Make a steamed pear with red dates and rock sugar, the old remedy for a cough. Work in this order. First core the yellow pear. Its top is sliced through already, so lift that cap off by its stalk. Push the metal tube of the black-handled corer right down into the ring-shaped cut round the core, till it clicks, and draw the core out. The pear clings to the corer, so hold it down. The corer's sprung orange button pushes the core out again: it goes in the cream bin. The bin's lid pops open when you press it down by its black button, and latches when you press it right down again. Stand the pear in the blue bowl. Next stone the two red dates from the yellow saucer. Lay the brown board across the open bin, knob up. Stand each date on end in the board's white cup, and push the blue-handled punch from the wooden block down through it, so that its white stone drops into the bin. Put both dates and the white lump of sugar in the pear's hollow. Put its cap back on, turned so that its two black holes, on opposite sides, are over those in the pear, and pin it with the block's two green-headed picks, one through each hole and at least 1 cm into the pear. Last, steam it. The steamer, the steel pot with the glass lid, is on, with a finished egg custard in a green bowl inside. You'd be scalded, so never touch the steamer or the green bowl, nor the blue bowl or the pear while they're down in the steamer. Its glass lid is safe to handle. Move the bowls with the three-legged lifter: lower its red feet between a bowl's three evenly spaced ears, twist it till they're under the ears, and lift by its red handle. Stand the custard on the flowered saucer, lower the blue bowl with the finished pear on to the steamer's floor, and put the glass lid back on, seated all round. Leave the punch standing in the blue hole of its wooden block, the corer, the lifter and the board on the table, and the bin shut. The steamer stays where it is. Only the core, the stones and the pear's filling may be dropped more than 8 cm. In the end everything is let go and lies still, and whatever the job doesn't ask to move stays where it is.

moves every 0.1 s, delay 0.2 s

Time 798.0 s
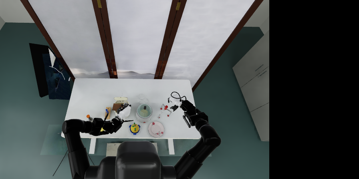C560 R572768369451587490480500598041e593681289 L481772365470570564595518525030e418697306

L496506509
L493513518
L491516519
L492515517
L496509509e509499503
L498504502e508495502
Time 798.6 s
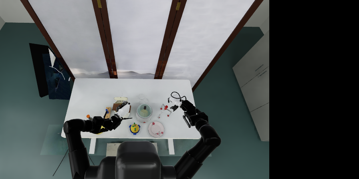C560 R572768369451587490480500598042e593681289 L478777372470570564595517525030e419699306

hold
hold
hold
L500499501500500499466
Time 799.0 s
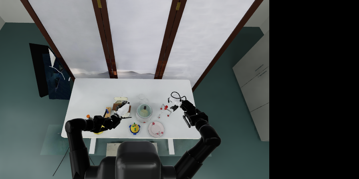C560 R572768369451587490480500598042e593681289 L477779373470571564595518525030e421699307

L500499501500500499466
L499500500500500500490
L499500500500500500490
L500500500500500500490
